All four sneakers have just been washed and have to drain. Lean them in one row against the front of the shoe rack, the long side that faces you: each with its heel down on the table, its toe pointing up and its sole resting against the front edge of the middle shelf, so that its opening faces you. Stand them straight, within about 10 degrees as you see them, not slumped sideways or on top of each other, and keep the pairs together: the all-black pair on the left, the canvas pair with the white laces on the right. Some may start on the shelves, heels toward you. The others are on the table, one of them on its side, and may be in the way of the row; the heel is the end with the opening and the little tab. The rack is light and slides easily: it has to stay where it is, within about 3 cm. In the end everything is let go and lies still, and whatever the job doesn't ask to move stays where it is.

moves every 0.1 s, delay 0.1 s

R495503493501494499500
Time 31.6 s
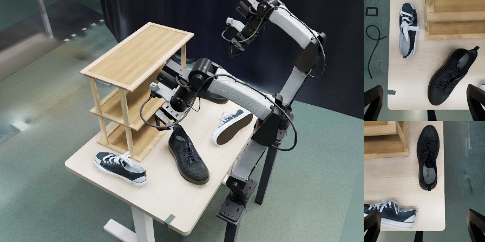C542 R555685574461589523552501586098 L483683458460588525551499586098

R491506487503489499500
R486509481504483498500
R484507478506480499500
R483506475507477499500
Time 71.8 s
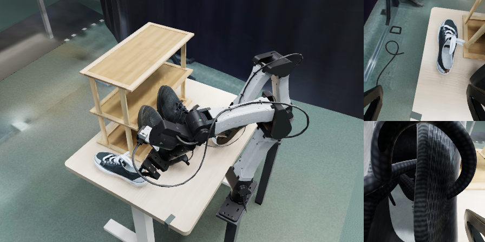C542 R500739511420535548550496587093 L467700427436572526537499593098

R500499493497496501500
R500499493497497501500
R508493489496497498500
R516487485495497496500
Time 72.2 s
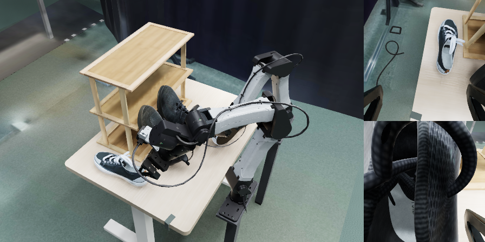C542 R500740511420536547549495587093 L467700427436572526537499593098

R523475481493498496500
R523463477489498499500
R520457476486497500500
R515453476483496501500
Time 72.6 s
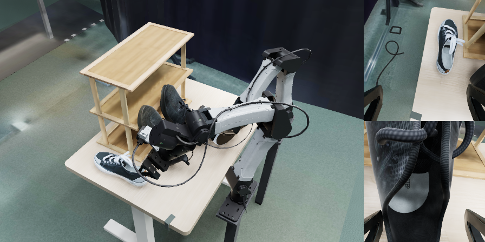C542 R512739510426548548545482587093 L467700427436572526537499593098

R511459479482493498500
R510467482483489495500
R508478487484485492500
R506485490486481489500
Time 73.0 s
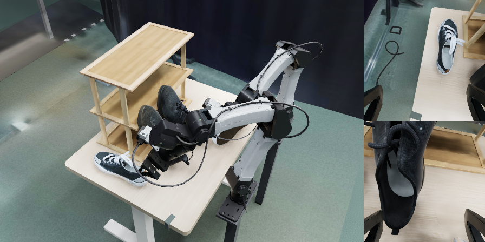C542 R519731509429558540539486591093 L467700427436572526537499593098

R507491496489479487500
R510497497492476485500
R513500497493475484500
R515502497493474483500
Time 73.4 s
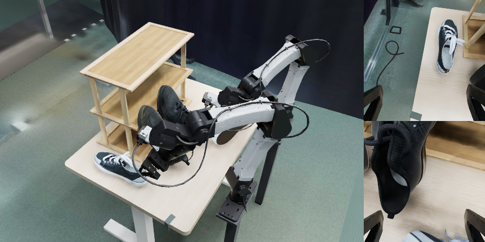C542 R522730512435571525523488597093 L467700427436572526537499593098

R515502496493473484500
R513499495492473485500
R512496494491473486500
R509492493491473487500
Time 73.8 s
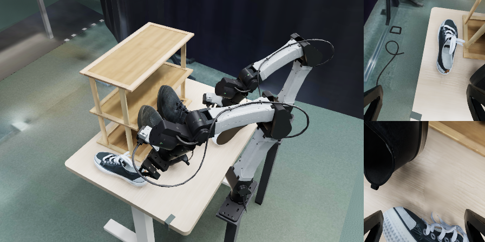C542 R530735518451586512501487599093 L467700427436572526537499593098

R504486492490473490500 L493509508497502495500
R501485492490473491500 L485519517495503490500
R502488493490474491500 L479527523492503485500
R501490493490475491500 L477530521491502483500
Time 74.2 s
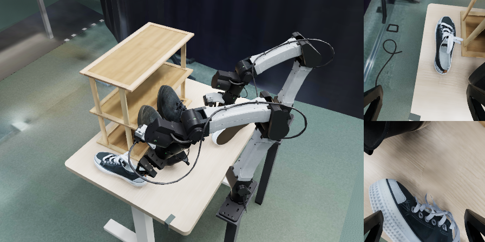C542 R536736522468595500480493598093 L465703431441576527541499591098

R497488492491479495500 L481523514491500487500
R495488492491480497500 L480522513491499488500
R497488494492481496500 L480523516490500486500
R497489496492483496500 L478524518490501486500
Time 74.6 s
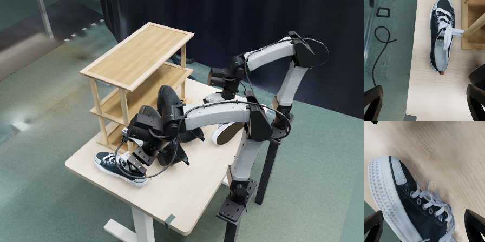C542 R540737524484598491462502593093 L458711439455586523545499589098

R496489497492483496505 L478527518490501485500
R496490498492483496505 L477527519490501486500
R495490498493484497500 L477525519490501487500
R495491498493484497500 L479526519490501487500
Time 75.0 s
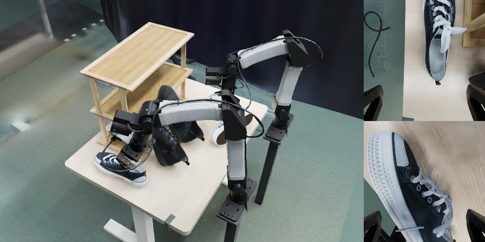C542 R543738527498599487450511586097 L451720446472595517549498587098

R495490498493485497500 L480523517491501488500
R493491498493487498500 L481521515491501490500
R491491496493490501500 L486517510493501493500
R491491495494492502500 L489514509494501494500
